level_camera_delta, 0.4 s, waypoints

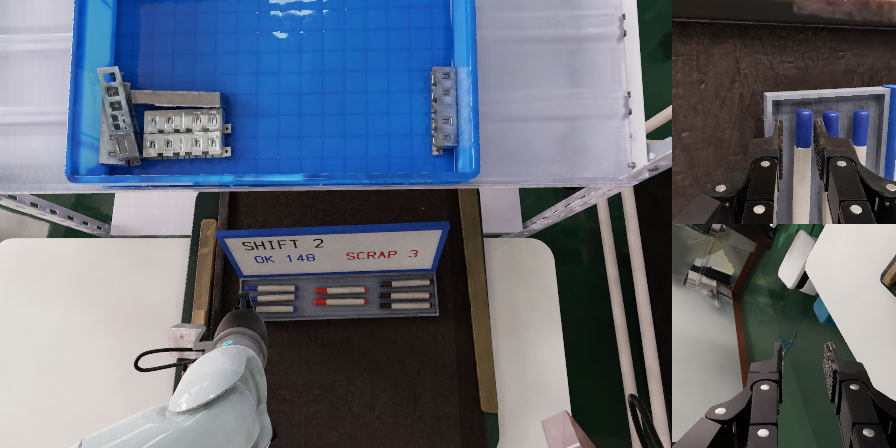R 74 488 -204, -95 29 -13, 20 87 45, 23. L -200 787 11, -21 95 22, -3 -24 97, 18. Camera 871, -4 97 22, 100 5 0

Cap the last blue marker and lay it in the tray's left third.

R500500500500500500501 L481430506496503487499
